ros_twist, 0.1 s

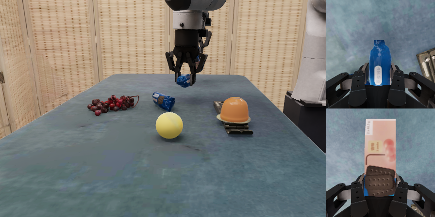R 409 -461 141, 7 23 -97, -95 31 0, 47. L 444 -183 81, 2 -1 -100, -94 34 -2, 37. Camera 447 668 241, 8 -95 -29, -100 -8 -1

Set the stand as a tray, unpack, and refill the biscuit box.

right_twist: {linear: {x: 0.000, y: 0.000, z: 0.000}, angular: {x: 0.00, y: 0.00, z: 0.00}}
right_gripper: {position: 0.030}
left_twist: {linear: {x: -0.187, y: 0.125, z: -0.006}, angular: {x: 0.00, y: 0.01, z: 0.65}}
left_gripper: {position: 0.037}
